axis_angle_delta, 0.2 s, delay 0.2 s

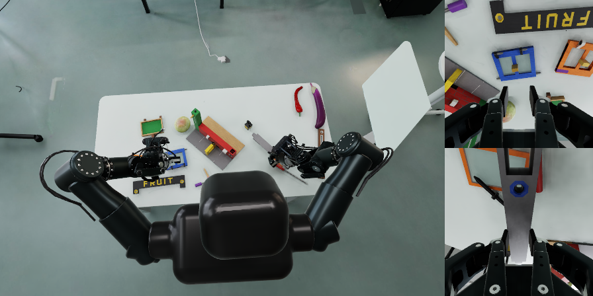R 355 -232 78, 48 28 -83, -66 74 -13, 32. L 325 239 153, 33 0 -95, 0 100 1, 32. Camera 9 17 1214, 31 -1 -95, -7 -100 -1

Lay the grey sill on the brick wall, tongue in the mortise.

right position: 1.6 6.2 1.4; rotation: 0.35 0.74 0.57 2.5; gripper: 0.0
left position: 0.0 0.0 0.0; gripper: 3.2
